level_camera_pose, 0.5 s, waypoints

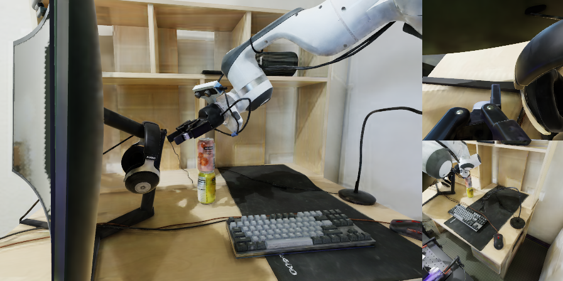R -107 90 587, -77 43 -47, -50 4 86, 57. Camera 351, 0 16 99, 100 0 0
R473523397423543453450504586057

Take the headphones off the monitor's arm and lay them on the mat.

R459533388424543452448504586058
